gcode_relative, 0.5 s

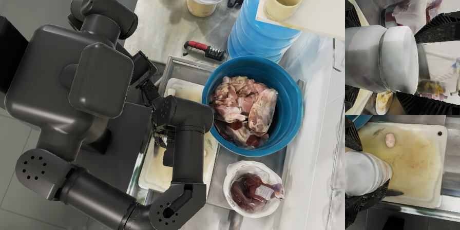R 254 -3 198, -1 0 -100, -99 -12 1, 76. L 274 -15 105, 65 -68 -34, -72 -69 0, 79. Camera 300 -208 1314, -6 25 -97, 97 25 0

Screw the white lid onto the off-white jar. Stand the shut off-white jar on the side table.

T1 G91 G1 X0.9 Y-2.4 Z0.6 A1.3 B-2.4 C-16.2 S56.5
T2 G91 G1 X0.0 Y0.0 Z0.0 A0.0 B0.0 C0.0 S57.0
